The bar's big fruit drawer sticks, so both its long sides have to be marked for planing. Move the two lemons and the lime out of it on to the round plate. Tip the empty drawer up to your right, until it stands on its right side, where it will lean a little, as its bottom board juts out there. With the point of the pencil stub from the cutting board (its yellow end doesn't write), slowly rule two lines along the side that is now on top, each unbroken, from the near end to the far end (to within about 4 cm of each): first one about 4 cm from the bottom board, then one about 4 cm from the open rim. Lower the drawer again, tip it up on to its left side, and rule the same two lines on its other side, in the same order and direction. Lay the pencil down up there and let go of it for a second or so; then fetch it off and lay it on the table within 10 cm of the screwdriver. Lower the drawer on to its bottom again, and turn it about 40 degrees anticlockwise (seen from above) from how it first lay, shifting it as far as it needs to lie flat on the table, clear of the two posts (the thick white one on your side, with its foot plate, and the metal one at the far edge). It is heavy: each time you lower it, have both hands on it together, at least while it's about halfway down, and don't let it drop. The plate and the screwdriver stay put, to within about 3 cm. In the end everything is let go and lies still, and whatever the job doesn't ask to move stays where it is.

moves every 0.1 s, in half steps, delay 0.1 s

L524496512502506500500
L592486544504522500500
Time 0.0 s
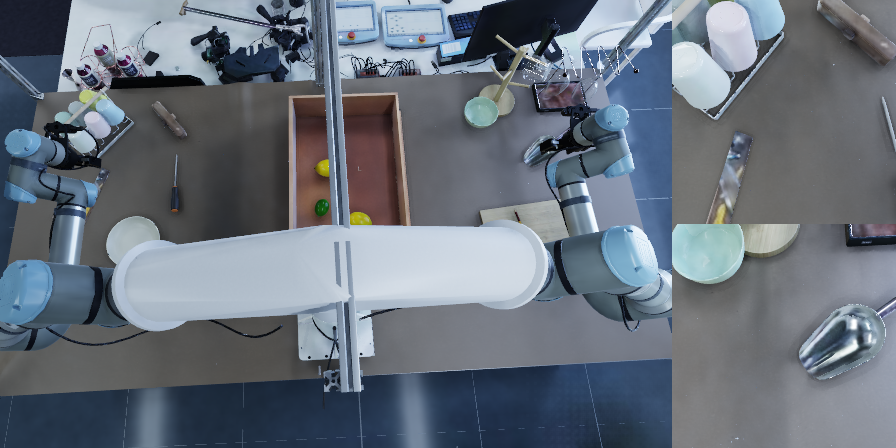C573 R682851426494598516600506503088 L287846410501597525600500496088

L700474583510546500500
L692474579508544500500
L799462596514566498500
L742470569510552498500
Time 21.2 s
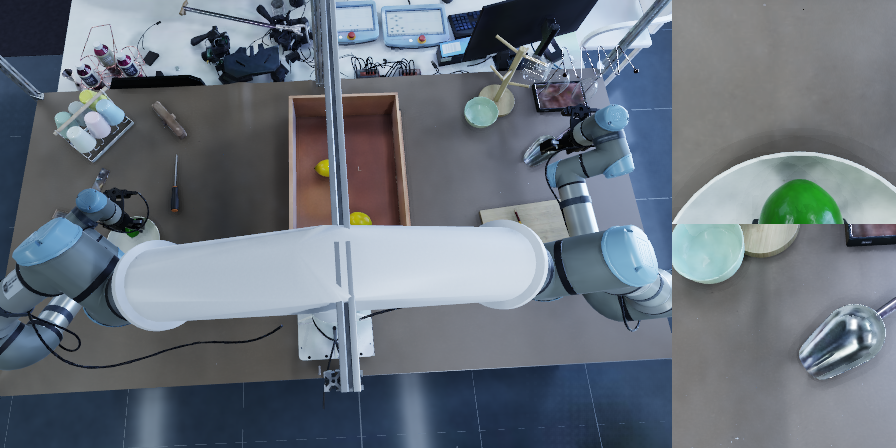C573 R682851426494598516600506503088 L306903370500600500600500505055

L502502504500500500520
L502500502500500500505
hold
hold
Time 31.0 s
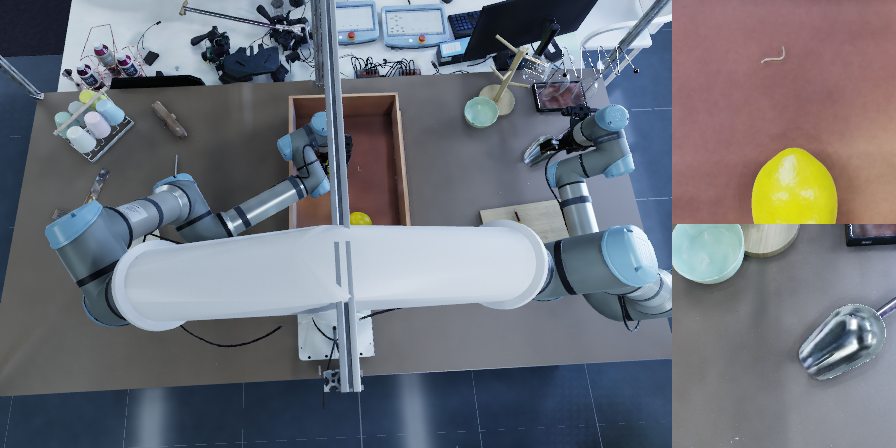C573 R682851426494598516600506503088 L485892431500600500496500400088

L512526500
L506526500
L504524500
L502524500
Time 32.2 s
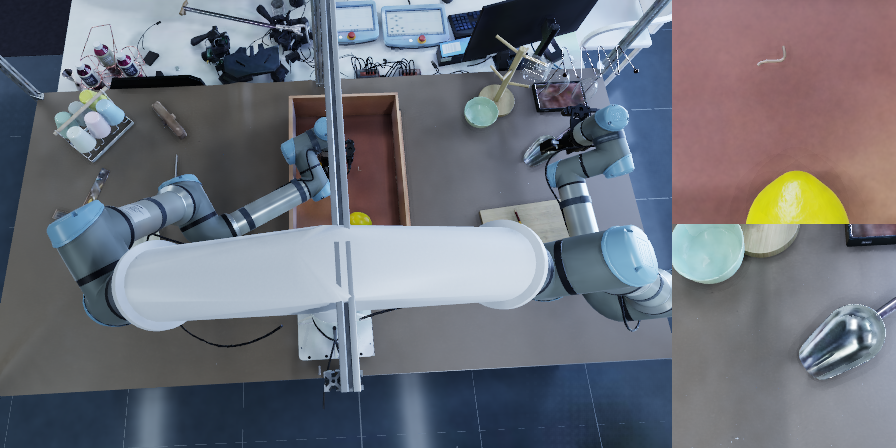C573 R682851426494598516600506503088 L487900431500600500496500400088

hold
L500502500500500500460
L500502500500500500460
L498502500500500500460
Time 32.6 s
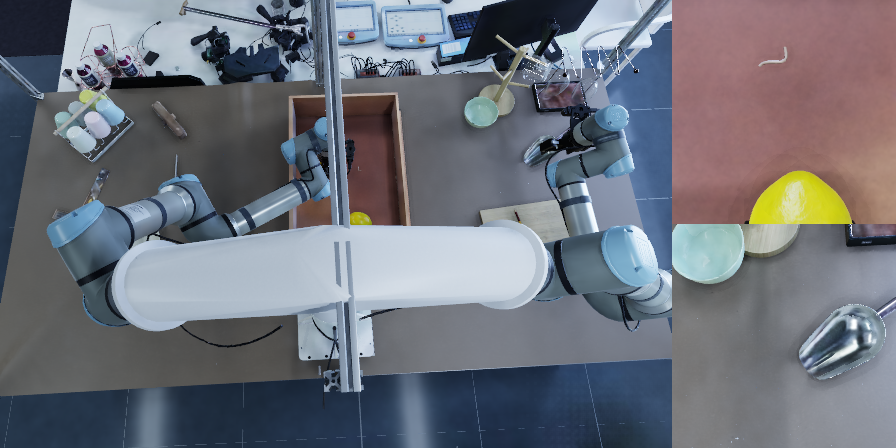C573 R682851426494598516600506503088 L487900431500600500496500400063

L498502500500500500460
L498502500500500500460
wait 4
L498490500
L498478500
L498472500
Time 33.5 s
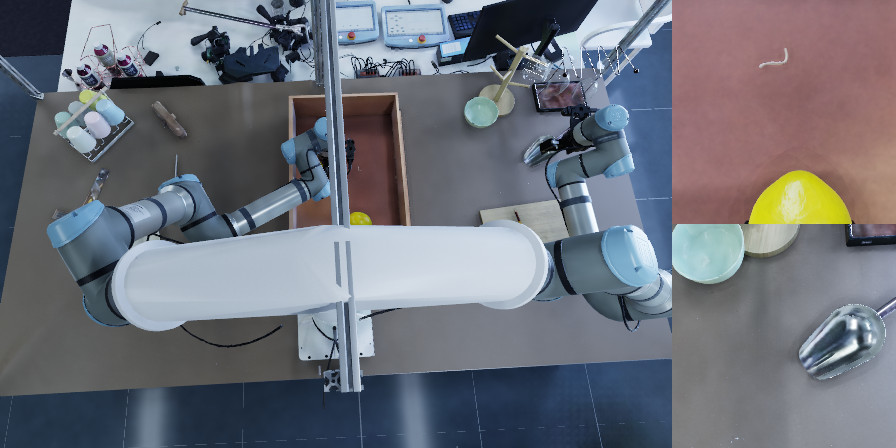C573 R682851426494598516600506503088 L487900431500600500496500400062

L498474500
L494482502
L492490504
L492494502
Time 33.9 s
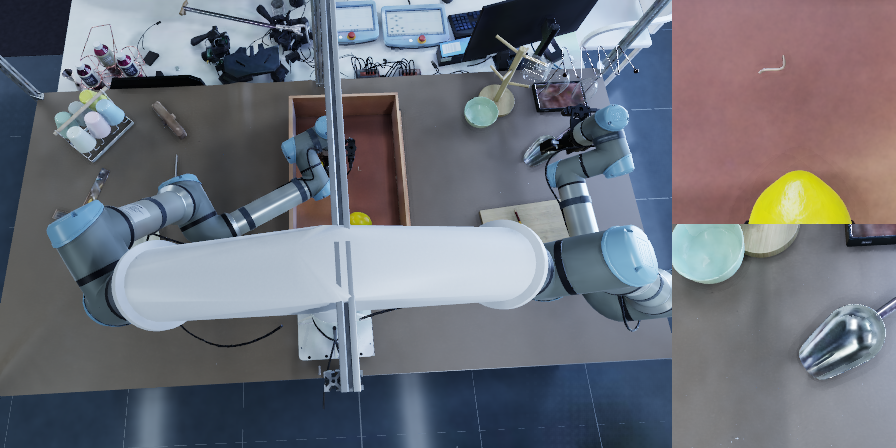C573 R682851426494598516600506503088 L488897431500600500496500400062

L492496504
L494498504
L494500504
L496500502
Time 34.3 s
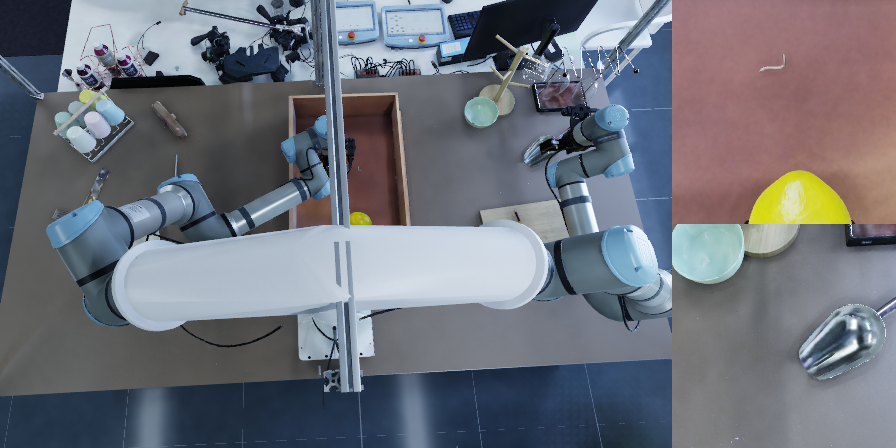C573 R682851426494598516600506503088 L488897431500600500496500400062

hold
hold
hold
hold
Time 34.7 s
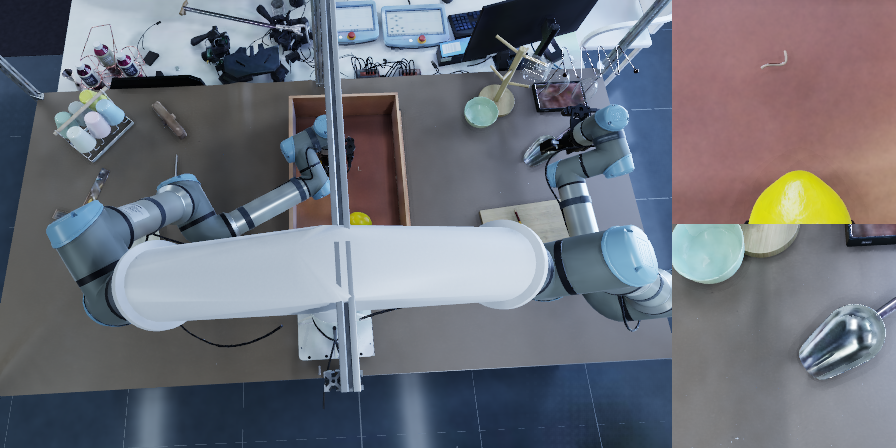C573 R682851426494598516600506503088 L487897431500600500496500400062

hold
L498494504502500498490
L490474518506502490490
L476440534512504480490
L458398552520508468490
L440354560528512458490
L422310558536516450490
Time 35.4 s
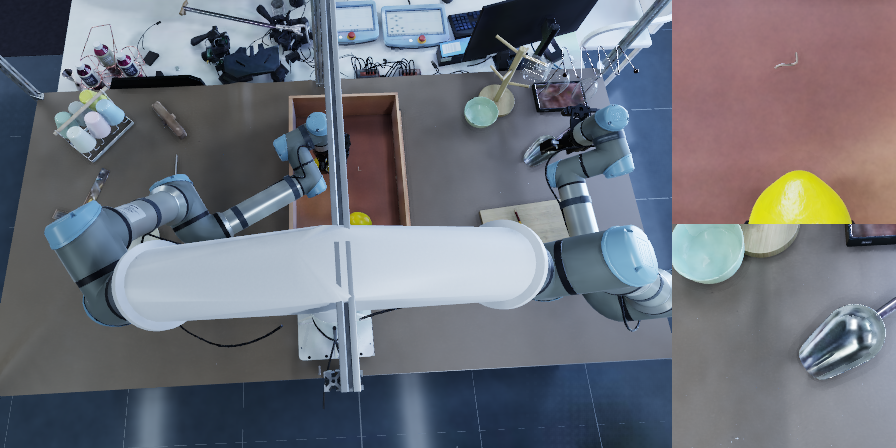C573 R682851426494598516600506503088 L485891435507600504495505400062

L406270541542520444490
L422310526534516456490
L414290504538518456490
L410278482540520458490
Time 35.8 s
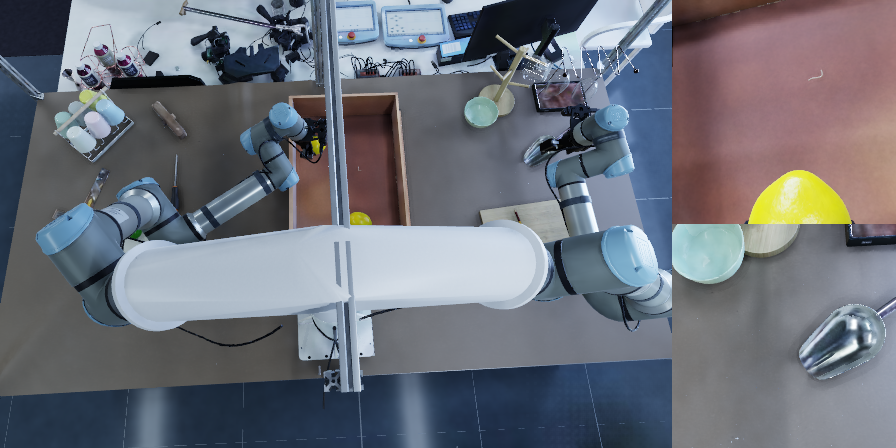C573 R682851426494598516600506503088 L475867441528594518491521403062

L404260461542522456490
L424308464534518466490
L428316452532518470490
L438342448528516474490
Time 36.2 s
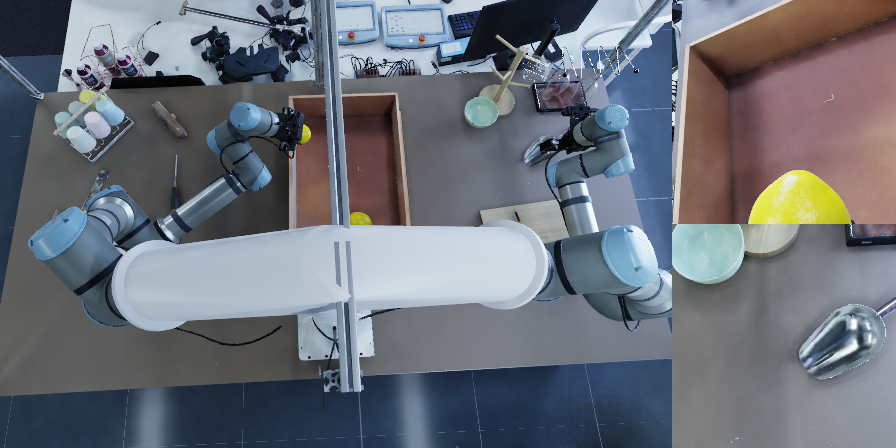C573 R682851426494598516600506503088 L464842438545584529489538408062

L450372452522514480490
L464410464516510486490
L478444476510506492490
L490470488504504496490
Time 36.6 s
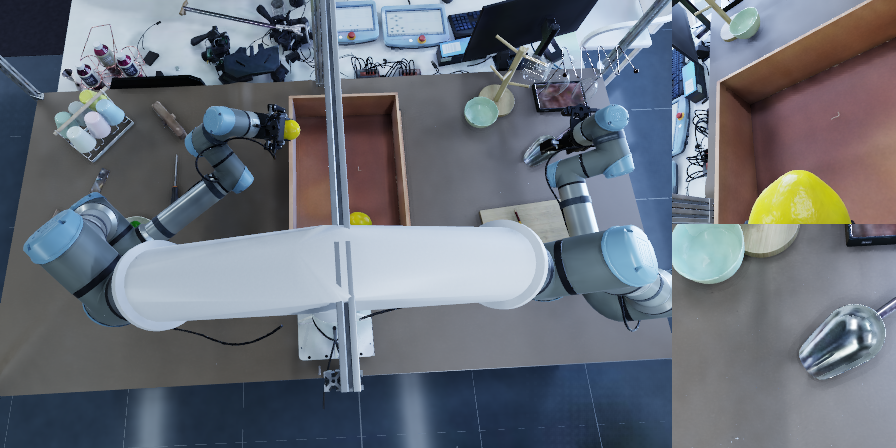C573 R682851426494598516600506503088 L458825432555576535487549414062

L496486494
L498492498
hold
hold
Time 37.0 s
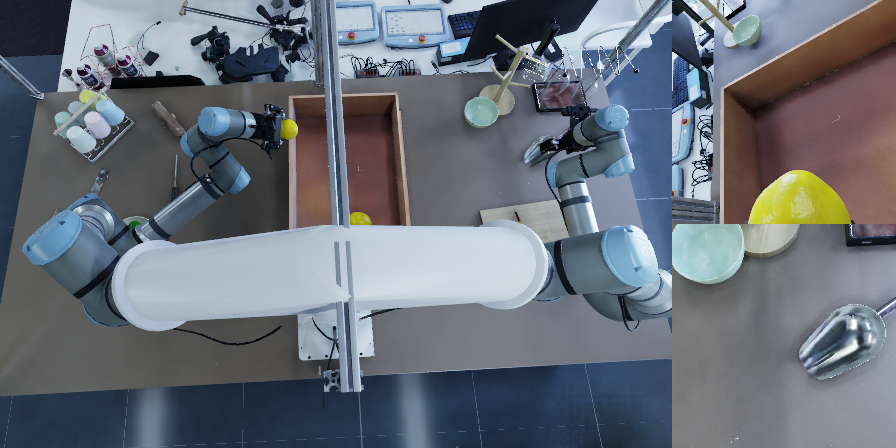C573 R682851426494598516600506503088 L457823432555576535487549414062

hold
L488508500500498502490
L454532502496494504490
L398566503492486510490
L330606501484478516490
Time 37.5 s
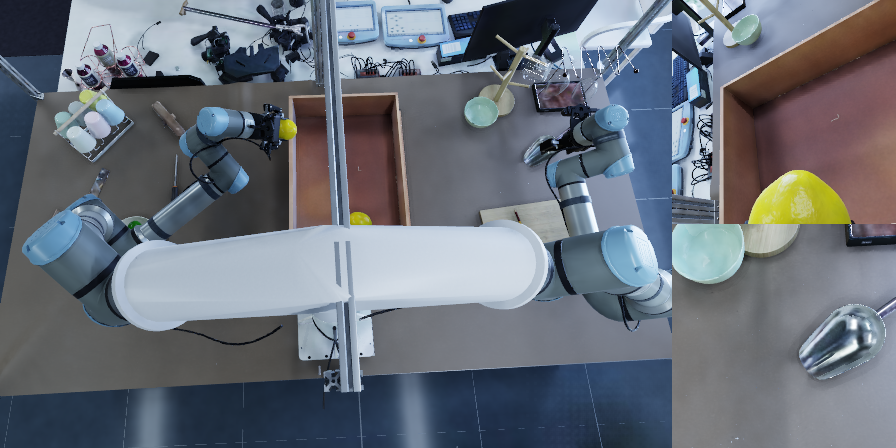C573 R682851426494598516600506503088 L455824432555576535487549414062

L260640491478470522490
L294618489480474518490
L244636471476468522490
L306600473482476516490
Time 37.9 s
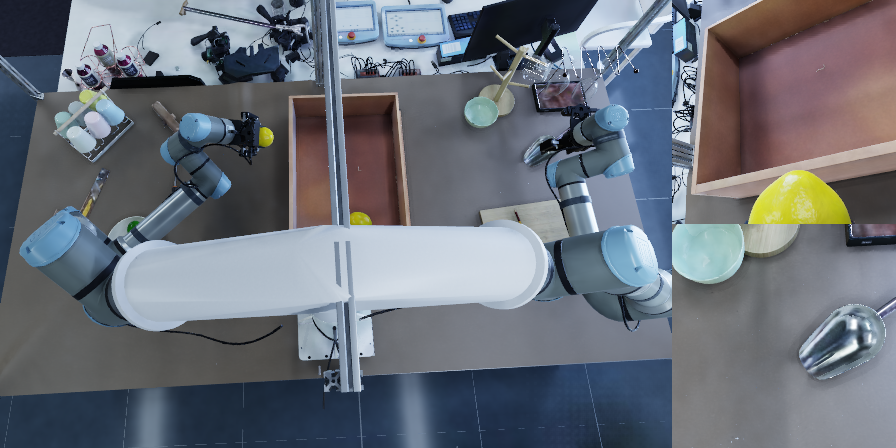C573 R682851426494598516600506503088 L432838431545582534493541409062

L248620451476468520490
L304590457482474516490
L238612427476466520490
L296584439480472516490
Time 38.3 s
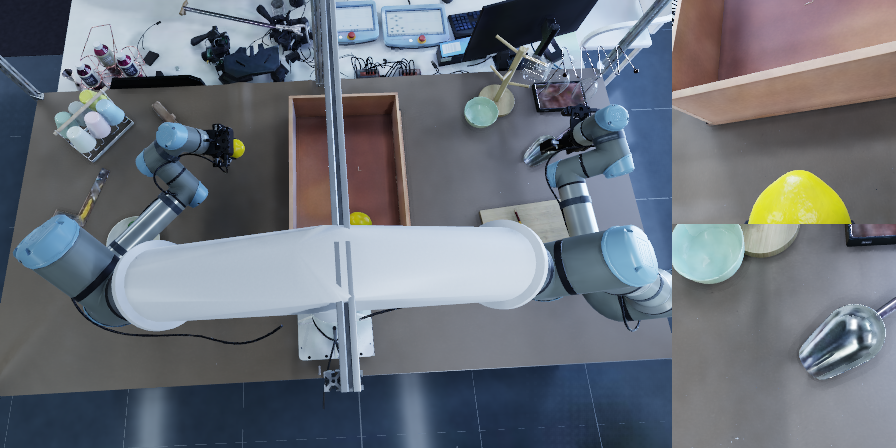C573 R682851426494598516600506503088 L405851427535588531501533406062

L231602401474464520490
L292576417480472514490
L233590375474462518490
L297566399480470514490
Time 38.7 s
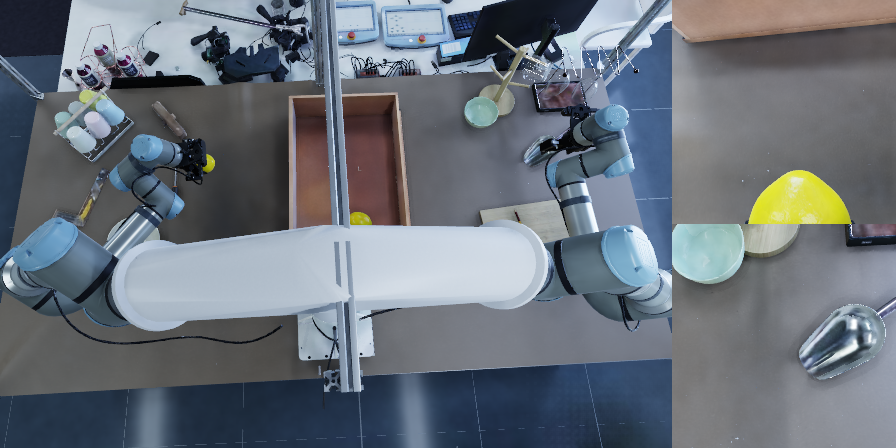C573 R682851426494598516600506503088 L376862417525593526511524404062

L245574353474462518490
L307554383480470514490
L265558337474462516490
L321542371480470512490
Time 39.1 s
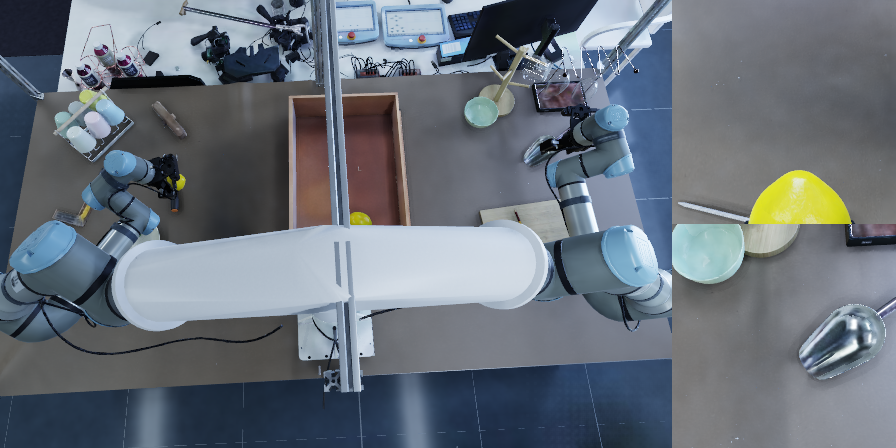C573 R682851426494598516600506503088 L349871403515597520523516404062

L289544329476464514490
L343532365482472510490
L321530329478466512490
L315526307476464512490
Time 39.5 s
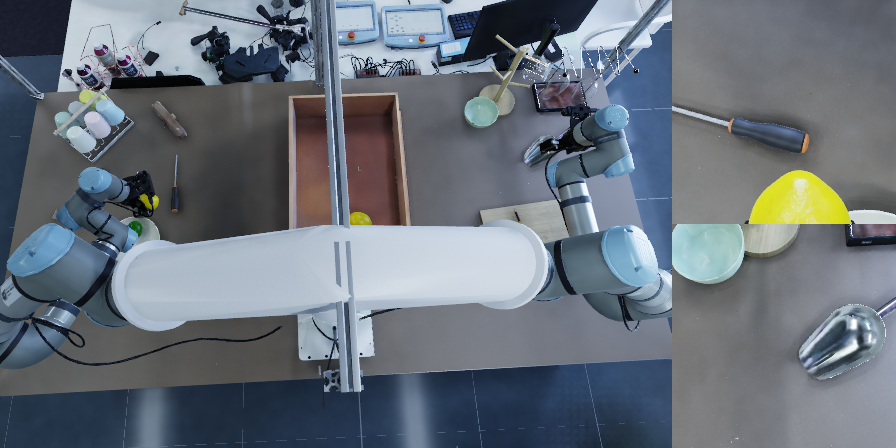C573 R682851426494598516600506503088 L325876385508599513535509407062

L353518341480470508490
L359514335480470508490
L383510351484474508490
L407506377486478506490
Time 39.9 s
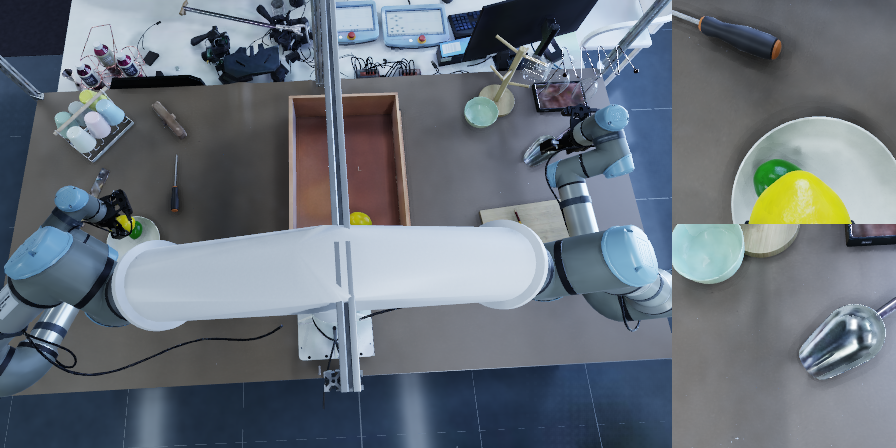C573 R682851426494598516600506503088 L306878365503600505547503412062

L434504412490484504490
L460502446494490502490
L478502470496494502490
L488502486
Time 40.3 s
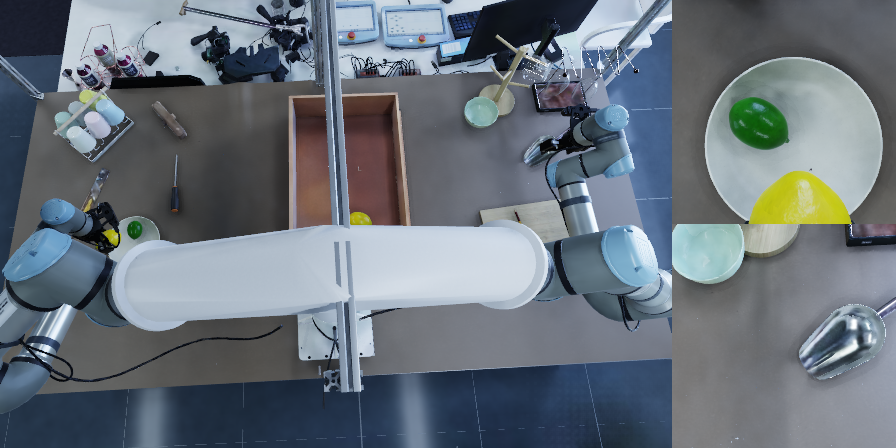C573 R682851426494598516600506503088 L297878353501600501553500415062

L494502492
L496502496
hold
hold
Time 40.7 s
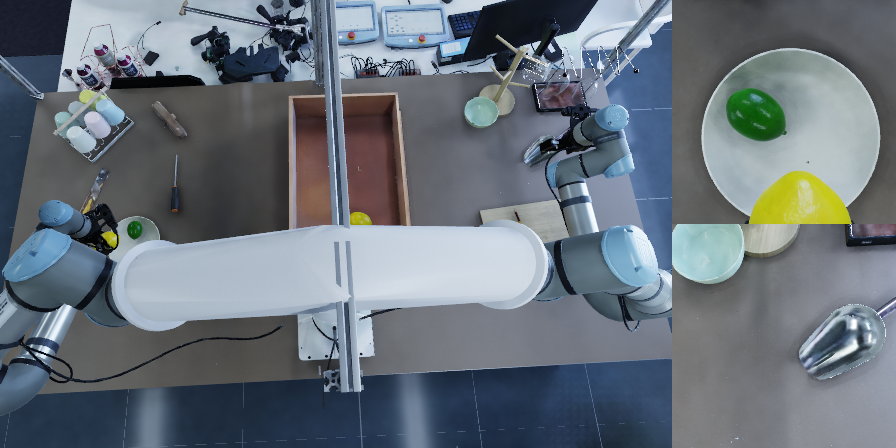C573 R682851426494598516600506503088 L296879352500600500554500416062

hold
L502512500
L502524502
L502536502
L502542502
L502546504
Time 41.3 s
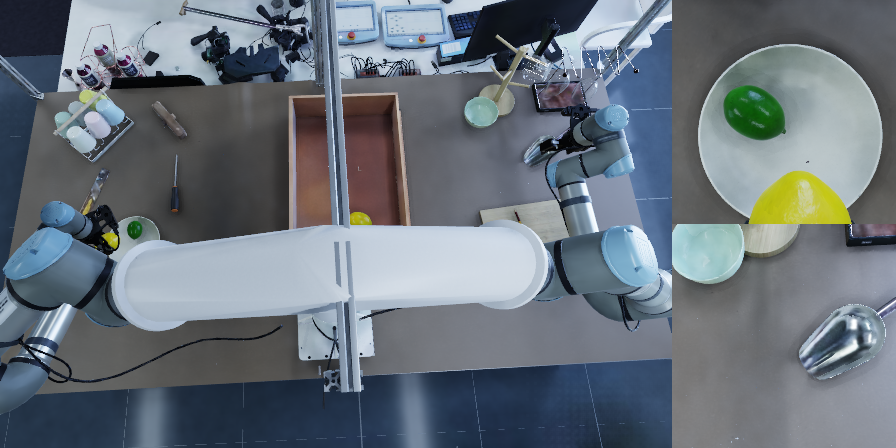C573 R682851426494598516600506503088 L296881351500600499554500416062

L502548504
L502548504
L502548504
L502550504
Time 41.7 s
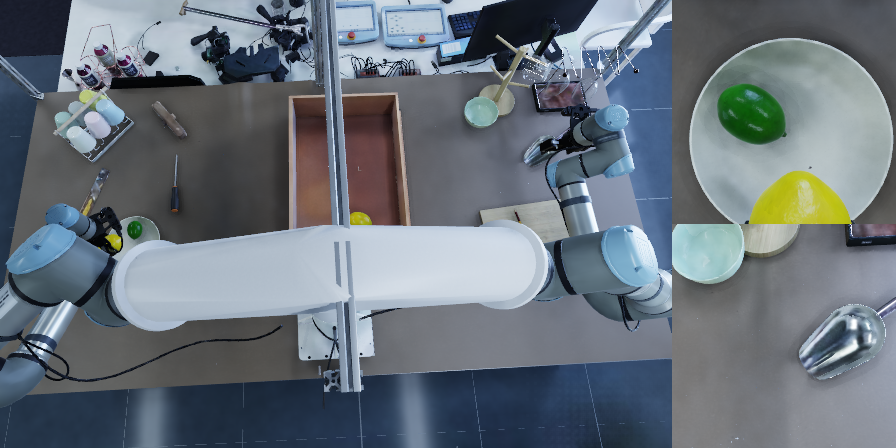C573 R682851426494598516600506503088 L296887351500600499554500416062

L502550504
L504548502
L504548502
L504548502
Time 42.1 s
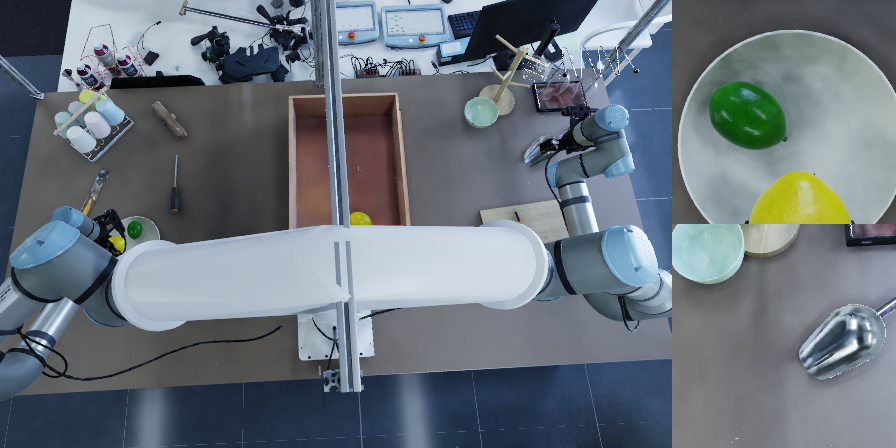C573 R682851426494598516600506503088 L296893351500600499554500416062

L502546504
L502544504
L502540504
L502530502502500500524
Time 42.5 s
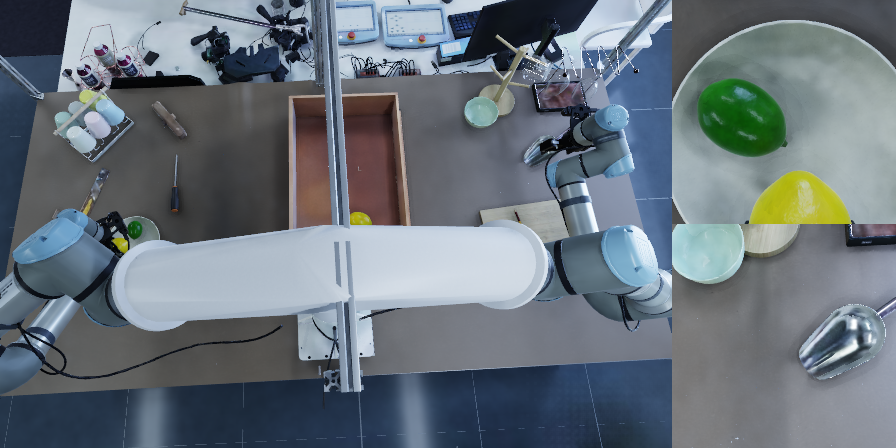C573 R682851426494598516600506503088 L296898352500600499554500416062

L502520502502500500524
L502512502502500500524
L502506502500500498524
L502504504500502498520
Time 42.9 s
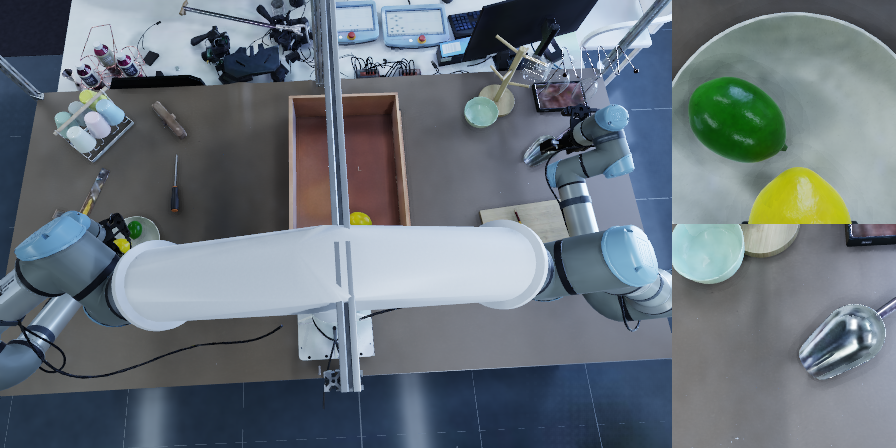C573 R682851426494598516600506503088 L296901351500600500554500416081

L502502504500502498505
hold
hold
hold
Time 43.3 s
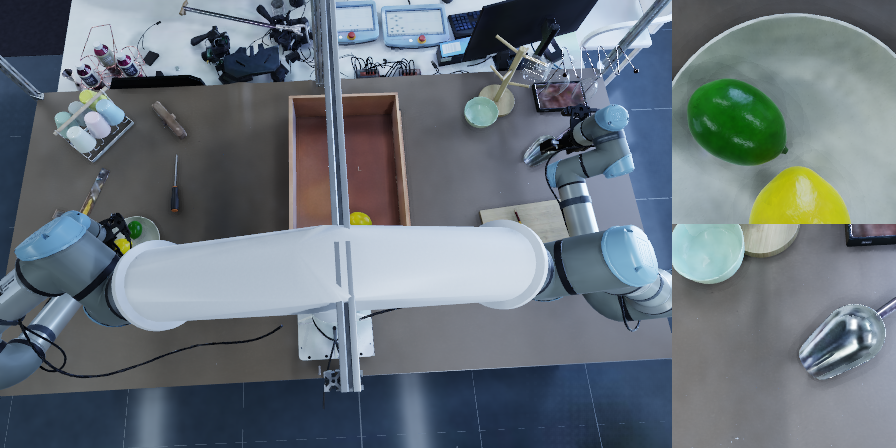C573 R682851426494598516600506503088 L297901352500600500554500416086

hold
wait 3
L500488498
L500476498
L500468498
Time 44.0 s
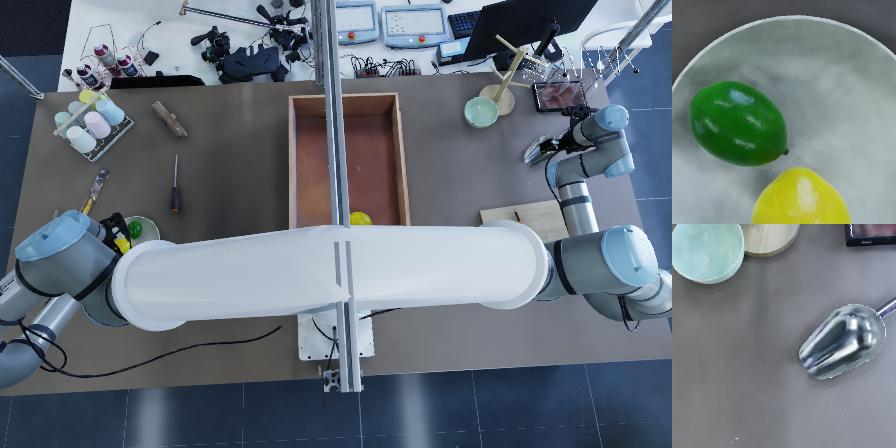C573 R682851426494598516600506503088 L297901352500600500554500416086

L498460496
L498456498
L498454498
L498452498
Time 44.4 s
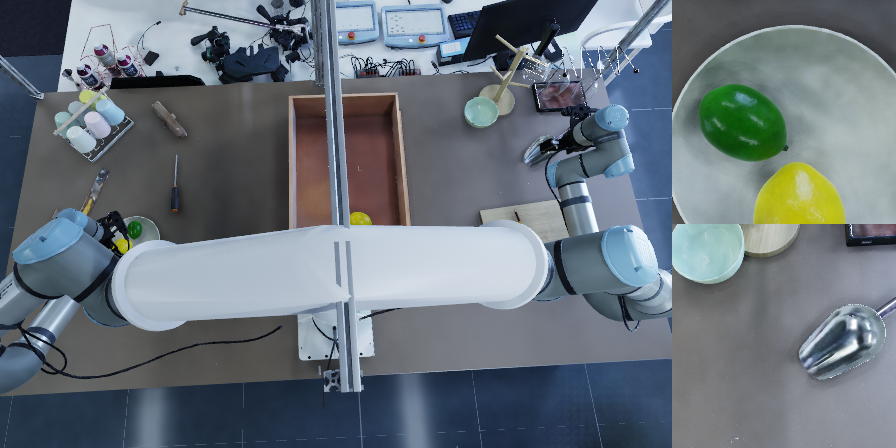C573 R682851426494598516600506503088 L297896352500600500554500416086

L500452498
L500462498
L500462498
L500460498
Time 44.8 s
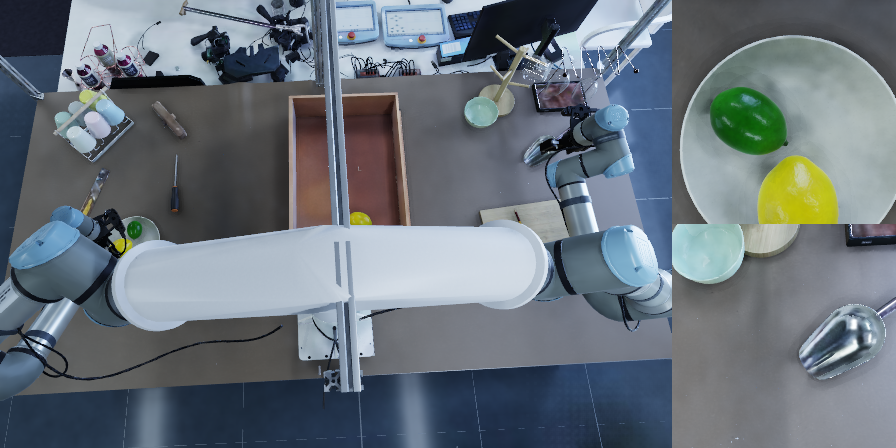C573 R682851426494598516600506503088 L297891352500600500554500416086

L498462498
L498470496
L498480496
L498488496
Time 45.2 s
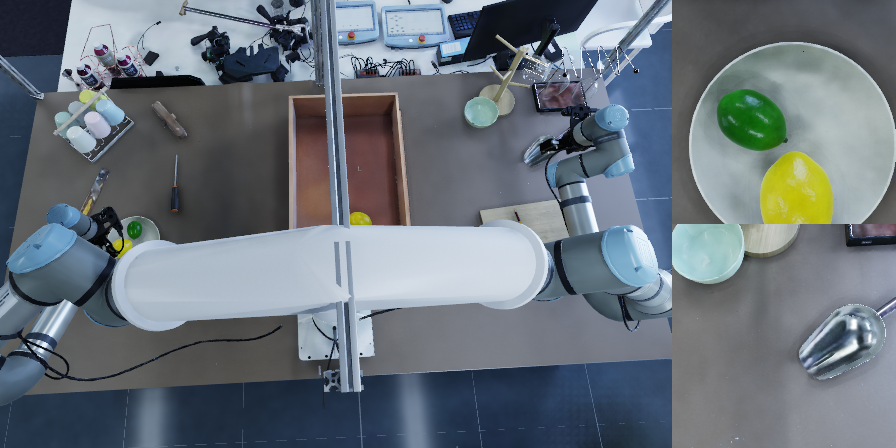C573 R682851426494598516600506503088 L297887352500600500554500416086

L500494498
hold
hold
hold
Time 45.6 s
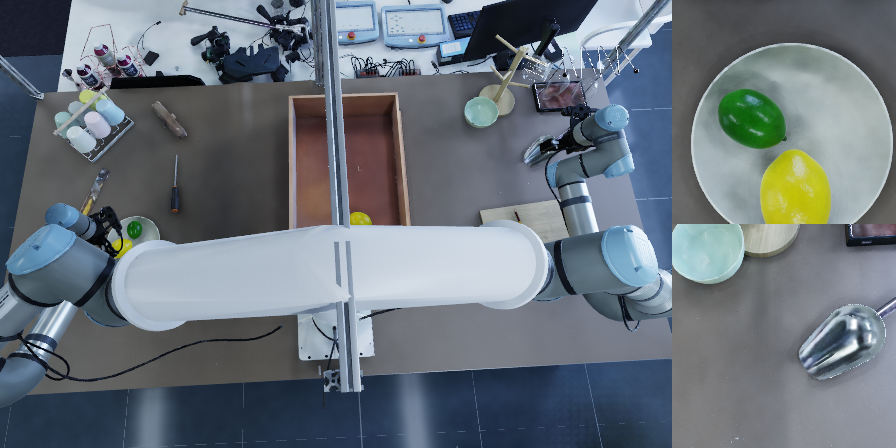C573 R682851426494598516600506503088 L297885352500600500554500416086

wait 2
L508502508
L530504530500502502500
L568508564498506504500
L619510605498512506500
L675510637498516506500
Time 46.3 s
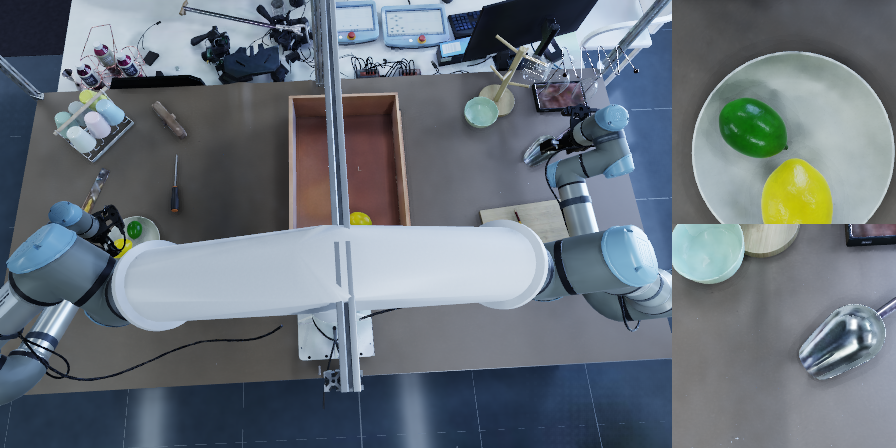C573 R682851426494598516600506503088 L300886355500600500553500415086

L733506657498520506500
L697504625498516504500
L739496623498520506500
L682496585500514504500
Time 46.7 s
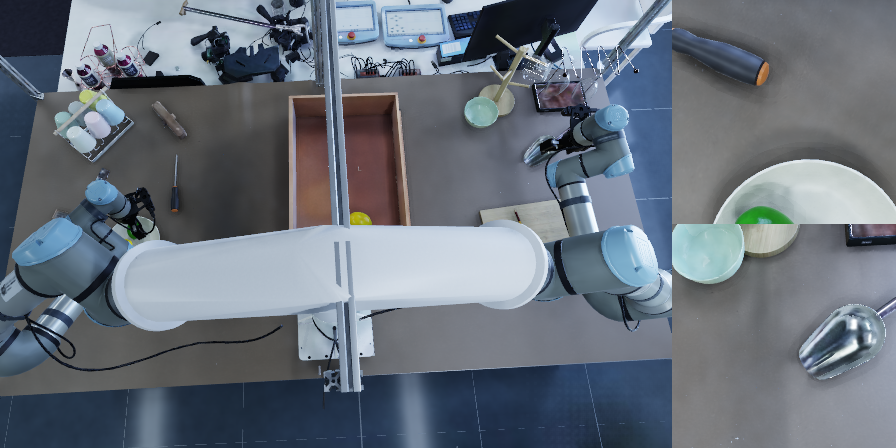C573 R682851426494598516600506503088 L322887372497600499547500412086

L734486585500518504500
L786474578500522504500
L742476557500518504500
L786460544500522502500
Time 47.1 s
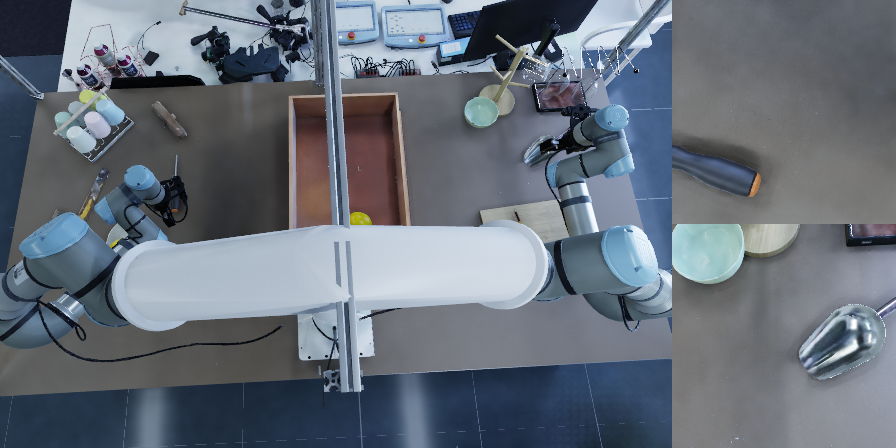C573 R682851426494598516600506503088 L349886382495600499540501408086

L714466523500516502500
L756450507500520502500
L786432486500522500500
L736440483500518500500
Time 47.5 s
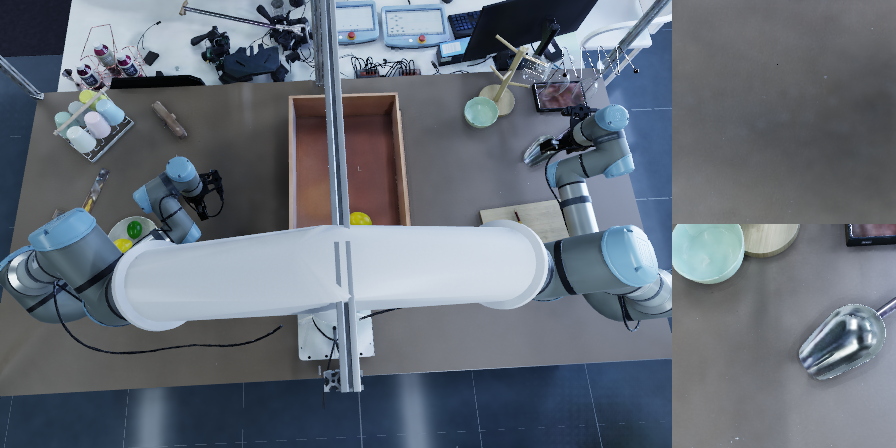C573 R682851426494598516600506503088 L383881386494600499532501405086

L756422463500520500500
L756408443500522498500
L700424449500516498500
L700412435500518498500
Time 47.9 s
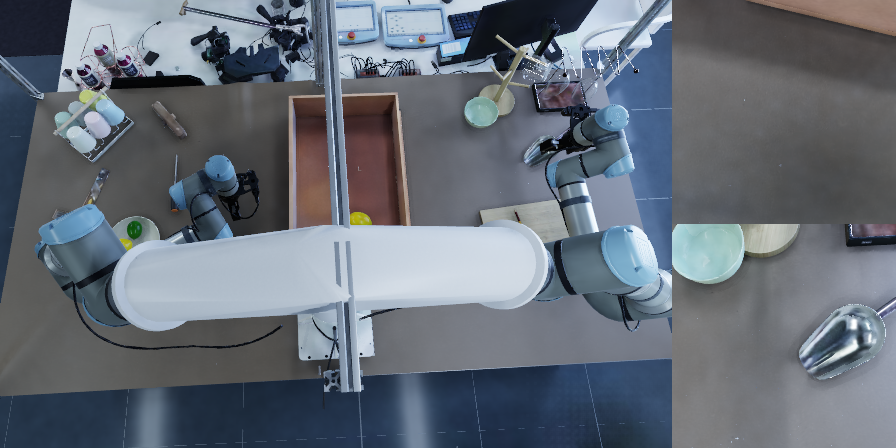C573 R682851426494598516600506503088 L410873383494600499525501403086

L684408427500516498500
L672406423500516498500
L648412427500514498500
L612430441500512498500
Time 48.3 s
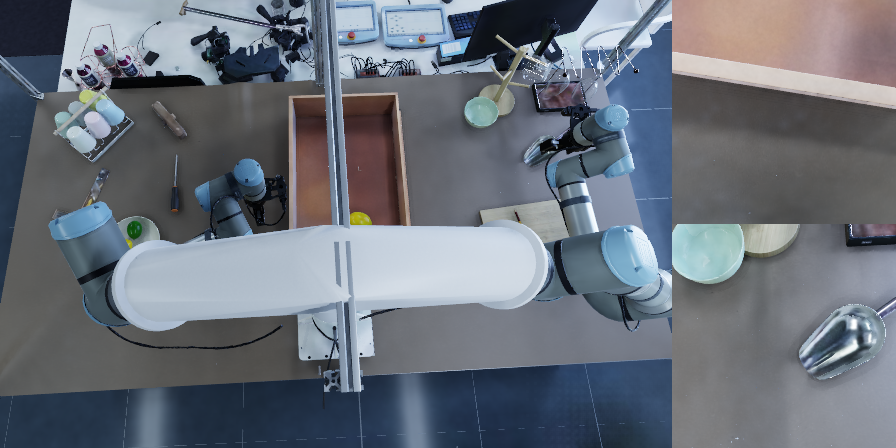C573 R682851426494598516600506503088 L433862375494600500518501402086

L572454458500508498500
L542472476
L522486486
L512492494
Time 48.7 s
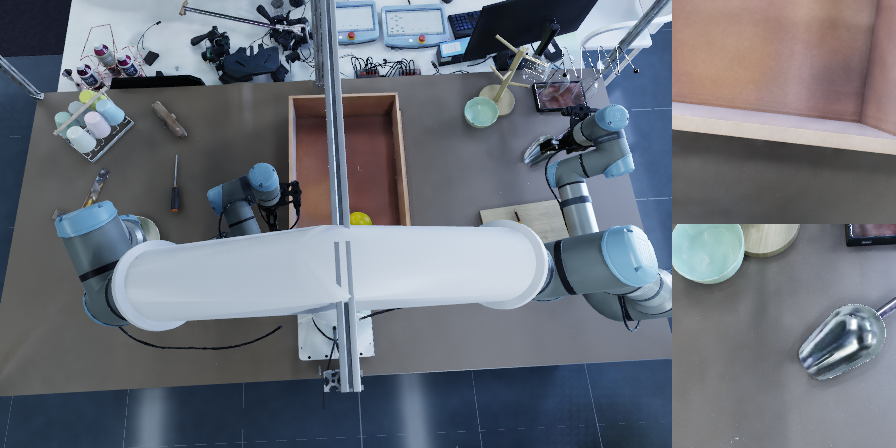C573 R682851426494598516600506503088 L443856369495600500514500401086

L508496496
L506496498
L504498500
hold
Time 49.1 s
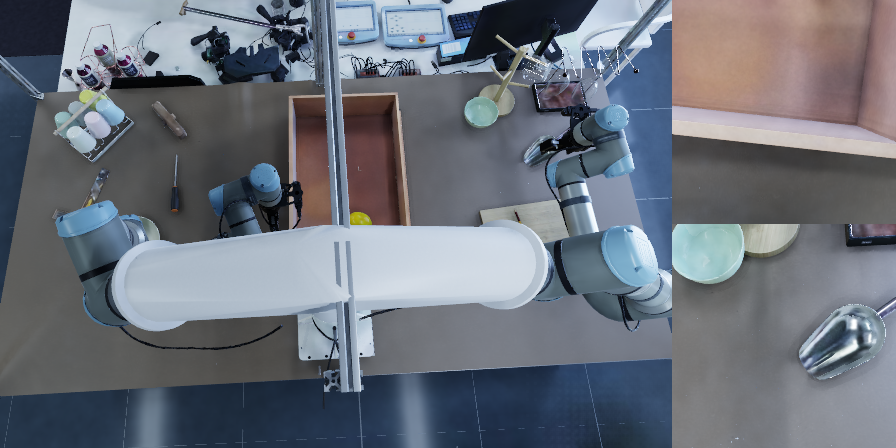C573 R682851426494598516600506503088 L444855369495600500514500401086

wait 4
L508506504
L536522512500502500500
L576546522500506498500
L626570533500508498500
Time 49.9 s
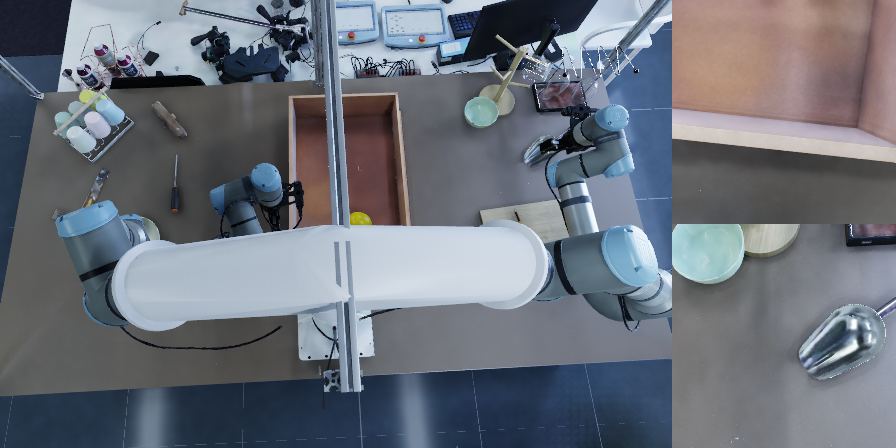C573 R682851426494598516600506503088 L446856369495600500513500401086

L670594539500512496500
L708608541500514496500
L734616535500516496500
L686590525500514496500
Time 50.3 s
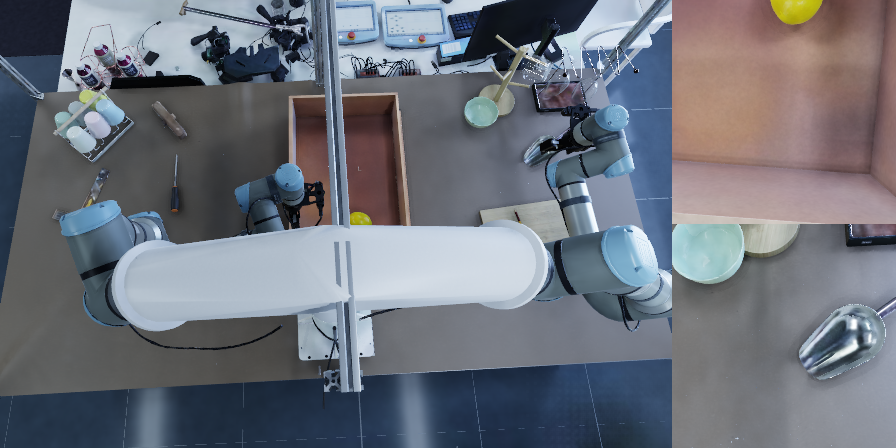C573 R682851426494598516600506503088 L464866374497600500509500400086

L690586517500514496500
L686580509500514496500
L686576501500514496500
L672568497500512496500
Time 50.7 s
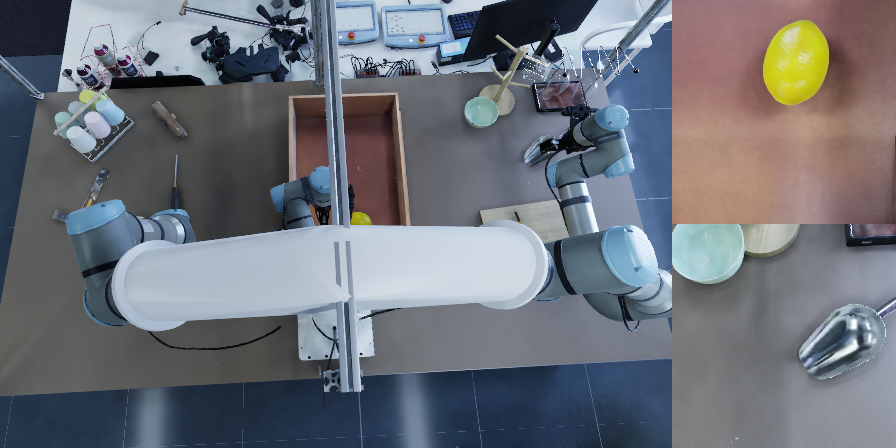C573 R682851426494598516600506503088 L488877376498600500503500400086

L636552495500510496500
L592534495500506498500
L554520496
L528510496
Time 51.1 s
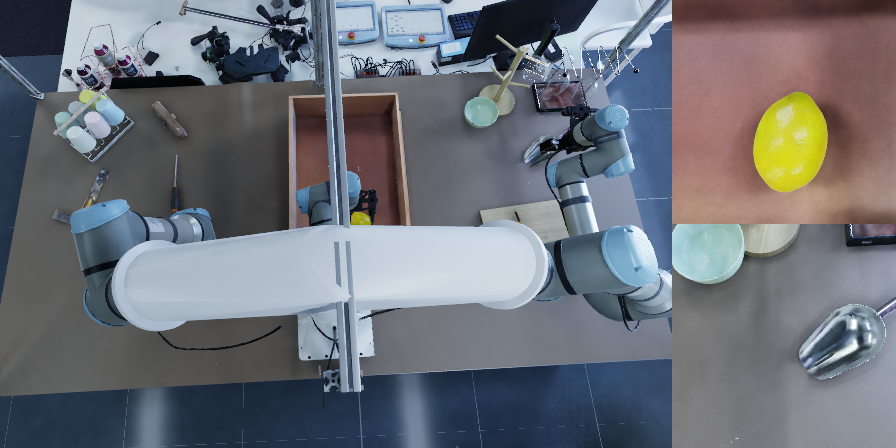C573 R682851426494598516600506503088 L505884376500600500499500400086

L514504498
L506502498
hold
hold
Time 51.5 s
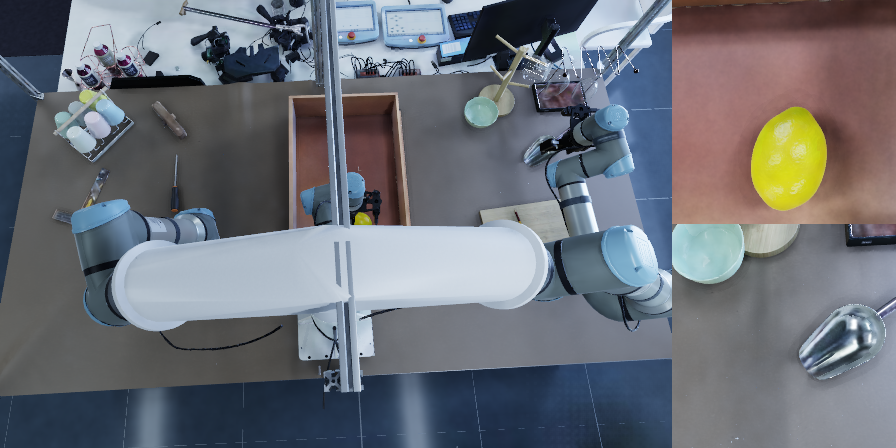C573 R682851426494598516600506503088 L507885376500600500499500400086

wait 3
L508506502500508500500
L518514502500514500500
L518514502500514500500
L526518502500518500500
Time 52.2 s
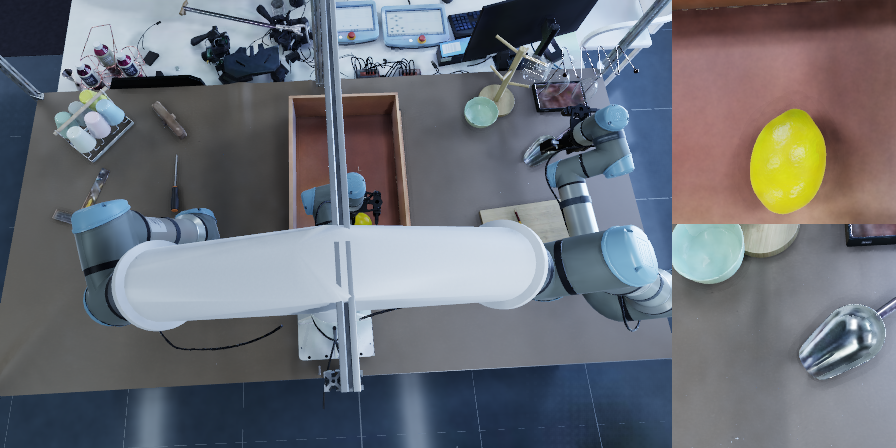C573 R682851426494598516600506503088 L508885376500600500496500400086

L530522504500522500500
L534524504500524500500
L538526504500526500500
L532522504500522500500
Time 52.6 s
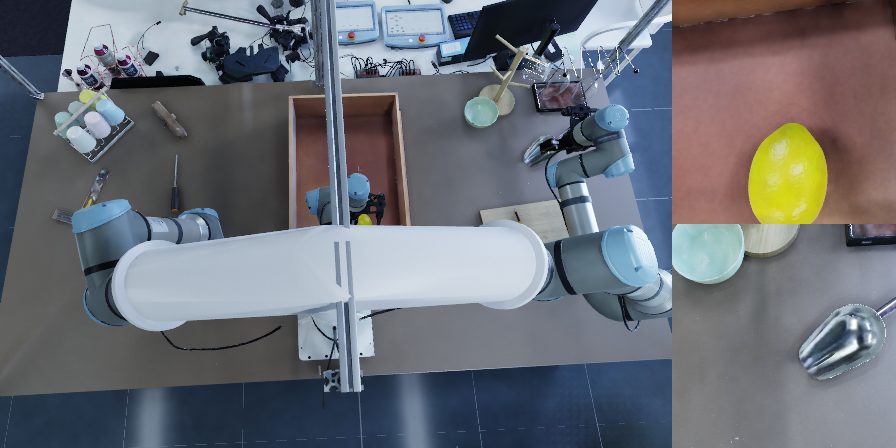C573 R682851426494598516600506503088 L511888376500600500488500401086

L526526502500518500500
L522530502500514500500
L518534502500512500500
L516536502500510500500
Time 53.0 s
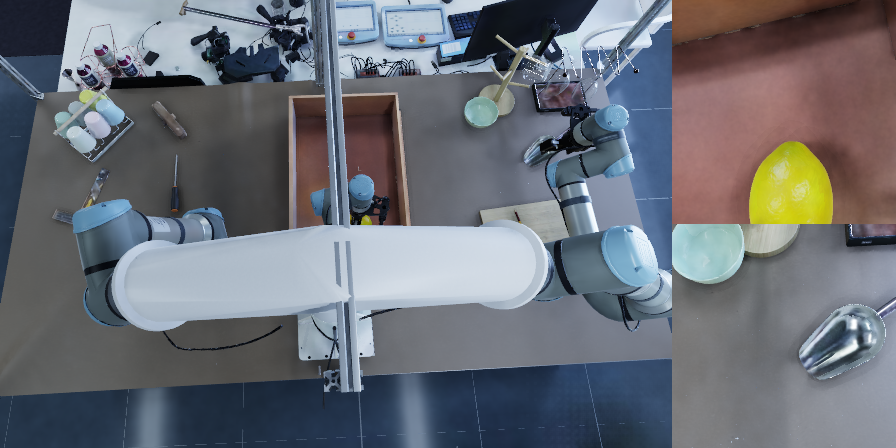C573 R682851426494598516600506503088 L515891377500600500479500402086

L514534502500508500500
L510528500500506500500
L508526500
L504524500
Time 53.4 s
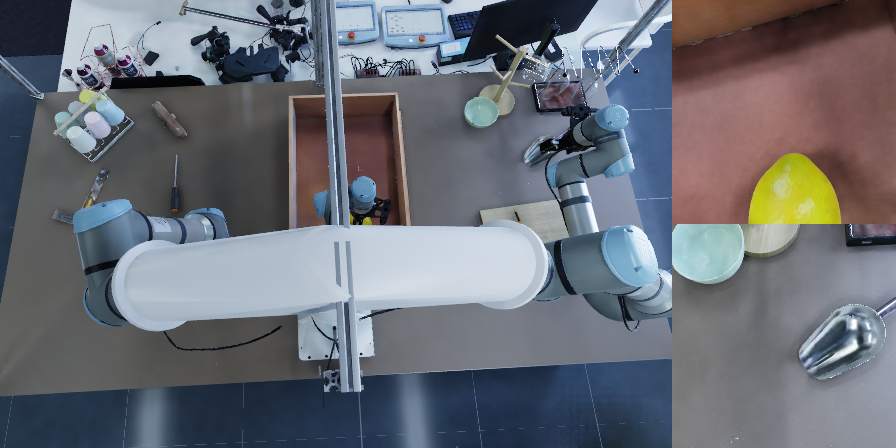C573 R682851426494598516600506503088 L516895377500600500476500403086

L502522500
L502522500
L502520500
L500520500
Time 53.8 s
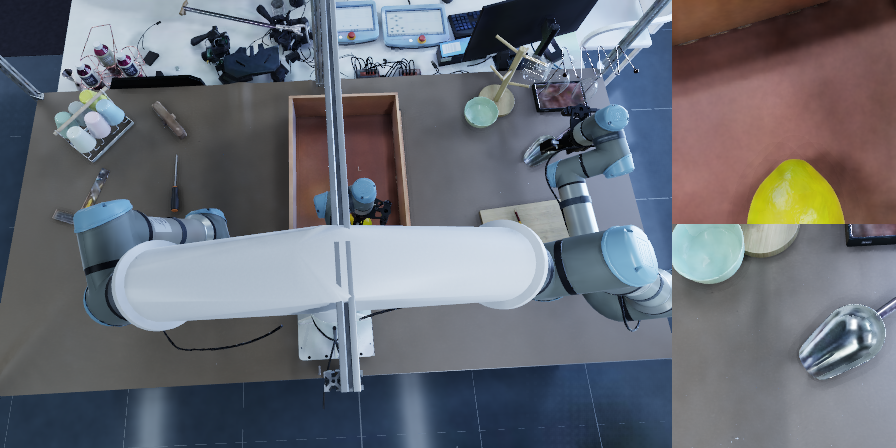C573 R682851426494598516600506503088 L517898377500600500476500403086

L500518500
L500516500
L500512500500500500460
L500508500500500500460
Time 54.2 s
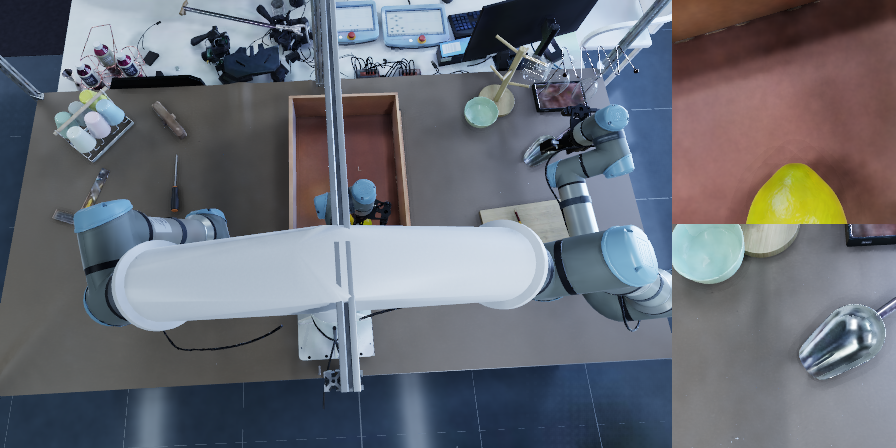C573 R682851426494598516600506503088 L517899377500600500475500403086

L500506500500500500460
hold
L498502500500500500460
L498502500500500500460
